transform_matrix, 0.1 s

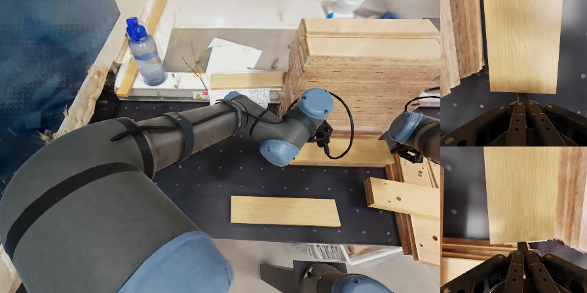R 442 -599 93, 16 4 -99, 99 1 16, 0. L 439 -205 89, 15 -4 -99, -99 -1 -15, 0. Camera 78 4 742, 48 4 -87, 5 -100 -1
right matrix: -0.014 0.987 0.159 0.442 0.999 0.007 0.040 -0.599 0.039 0.159 -0.986 0.093; gripper: 0.000
left matrix: 0.009 -0.989 0.147 0.439 -0.999 -0.015 -0.037 -0.205 0.039 -0.146 -0.988 0.089; gripper: 0.000

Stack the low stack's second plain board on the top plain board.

right matrix: -0.019 0.987 0.158 0.433 0.999 0.011 0.050 -0.585 0.048 0.158 -0.986 0.100
left matrix: 0.005 -0.989 0.150 0.428 -0.999 -0.012 -0.049 -0.199 0.051 -0.149 -0.988 0.099
